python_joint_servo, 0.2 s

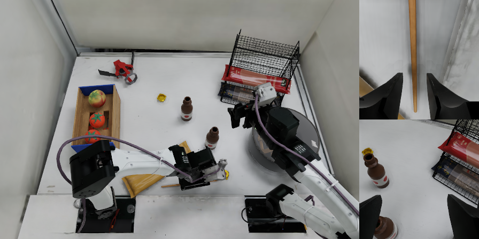R joints 31 46 42 -7 10 2, 286 -165 262, 92 35 -21, 35 -93 1, 79. L joints -73 94 58 -37 2 10, 91 6 39, 4 -29 -95, -99 -12 -1, 30. Camera -155 46 951, 49 -1 -87, 0 -100 1
right.servo_j([0.549, 0.797, 0.728, -0.130, 0.179, 0.030])
right.gripper.move(0.079)
left.servo_j([-1.274, 1.647, 1.020, -0.651, 0.031, 0.177])
left.gripper.move(0.030)

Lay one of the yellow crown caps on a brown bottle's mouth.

right.gripper.move(0.080)
left.servo_j([-1.276, 1.634, 1.035, -0.660, 0.031, 0.174])
